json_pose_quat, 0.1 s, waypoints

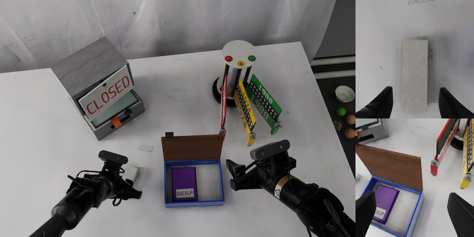R 247 -167 246, 71 35 -61, 28 -94 -20, 77. L 280 163 71, 34 -17 -92, -42 -91 1, 49. Camera 3 7 944, 47 -3 -88, -11 -99 -2
{"right": {"position": [0.247, -0.167, 0.246], "rotation": [0.154, -0.894, -0.088, -0.412], "gripper": 0.077}, "left": {"position": [0.280, 0.163, 0.071], "rotation": [0.046, 0.958, -0.212, 0.189], "gripper": 0.049}}

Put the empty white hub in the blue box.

{"right": {"position": [0.241, -0.200, 0.287], "rotation": [0.123, -0.825, -0.117, -0.540]}, "left": {"position": [0.279, 0.162, 0.067], "rotation": [0.048, 0.959, -0.212, 0.181], "gripper": 0.050}}
